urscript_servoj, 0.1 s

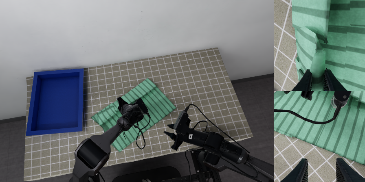R joints 45 45 -27 2 32 -3, 153 -122 179, 47 53 -71, 76 -65 1, 28. L joints -49 112 -74 35 55 -5, 329 65 69, 43 24 -87, -80 -35 -49, 11. Camera 23 50 1036, 37 -8 -93, -20 -98 0
servoj([0.7892, 0.7812, -0.4721, 0.0293, 0.5629, -0.0567]) # right
rq_move(183) # right
servoj([-0.8605, 1.9495, -1.2914, 0.6035, 0.9556, -0.0882]) # left
rq_move(226) # left

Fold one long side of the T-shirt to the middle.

rq_move(182) # right
servoj([-0.8613, 1.9503, -1.2921, 0.6046, 0.9556, -0.0906]) # left
rq_move(255) # left
